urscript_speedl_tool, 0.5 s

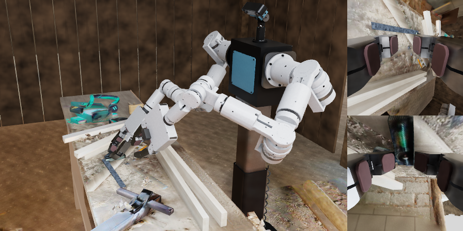R -313 855 1755, -62 76 -19, 31 1 -95, 27. L -160 705 1507, -50 68 54, -26 -71 66, 41. Camera 878, 0 34 94, 100 0 0

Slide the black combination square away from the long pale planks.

speedl(in_tool([-0.027, 0.030, 0.018, 0.00, 0.00, 0.00]), a=5) # right
rq_move(189) # right
speedl(in_tool([0.000, 0.000, 0.000, 0.00, 0.00, 0.00]), a=5) # left
rq_move(154) # left
